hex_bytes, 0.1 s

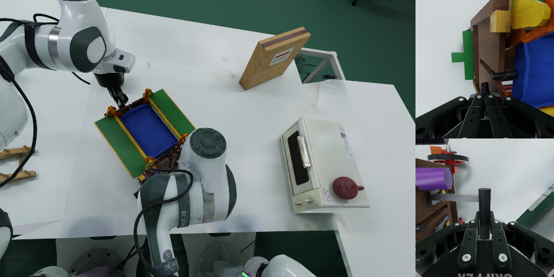R 63 689 168, -1 100 2, 63 2 -77, 19. L -181 668 423, 15 97 -18, 62 -24 -75, 1. Camera 868, 17 89 43, 98 -19 0

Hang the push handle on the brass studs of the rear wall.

800800800800800800FFF800800800800800800FE9
